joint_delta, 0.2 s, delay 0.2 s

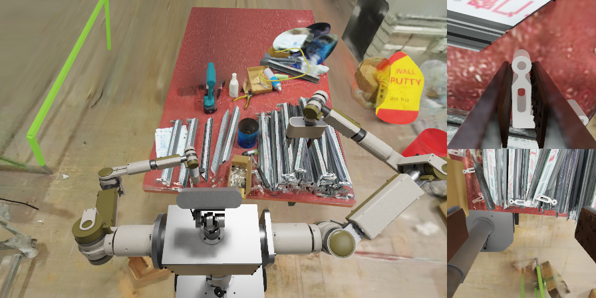R joints 25 38 -104 -70 -105 -125, 433 -375 373, 1 0 -100, -2 -100 0, 84. L joints 22 73 -89 -69 83 6, 442 126 18, 0 -1 -100, -99 -17 1, 13. Camera -173 -36 1279, 54 0 -84, -1 -100 -1

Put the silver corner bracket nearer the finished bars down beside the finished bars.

L501503501505504498513
